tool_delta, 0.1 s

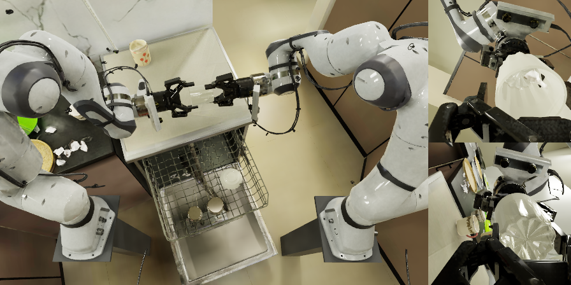R -21 852 598, -98 0 -20, -5 -97 24, 62. L -61 851 592, 98 -1 21, 11 88 -46, 88. Camera 1051, 0 91 42, 100 0 0

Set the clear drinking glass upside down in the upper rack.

R503496479502500500460 L499501479499500500500
